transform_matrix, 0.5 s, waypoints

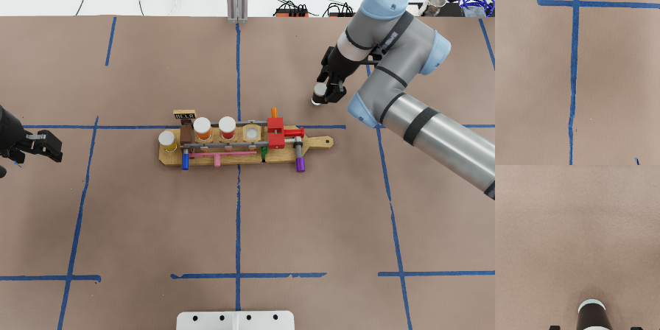R 679 -241 51, -1 18 -98, -100 -1 0, 66. L 437 417 170, 0 -1 -100, -2 100 -1, 72. Camera 173 -11 813, 35 -2 -94, -2 -100 2
right matrix: 0.010 -1.000 -0.007 0.679 -0.984 -0.011 0.180 -0.241 -0.180 0.005 -0.984 0.051; gripper: 0.066
left matrix: -1.000 -0.018 -0.002 0.437 -0.018 1.000 -0.005 0.417 0.002 -0.005 -1.000 0.170; gripper: 0.072

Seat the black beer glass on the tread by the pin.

right matrix: 0.013 -1.000 -0.006 0.678 -0.983 -0.014 0.181 -0.237 -0.181 0.003 -0.983 0.051
left matrix: -1.000 -0.018 -0.001 0.437 -0.018 1.000 -0.005 0.417 0.001 -0.005 -1.000 0.170
